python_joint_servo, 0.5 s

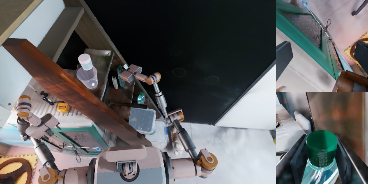R joints 165 -101 -103 -62 37 65 -15, 702 46 636, 68 69 -27, 71 -70 0, 28. L joints 3 50 -63 -105 70 -149 -118, 266 481 561, 0 0 -100, -69 72 0, 78. Camera -82 -46 1490, 55 -3 -84, -8 -100 -2
right.servo_j([2.886, -1.757, -1.805, -1.086, 0.644, 1.130, -0.264])
right.gripper.move(0.028)
left.servo_j([0.046, 0.868, -1.091, -1.828, 1.213, -2.597, -2.067])
left.gripper.move(0.078)

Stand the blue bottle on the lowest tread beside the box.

right.servo_j([2.886, -1.867, -1.591, -1.078, 0.493, 1.211, -0.389])
right.gripper.move(0.000)
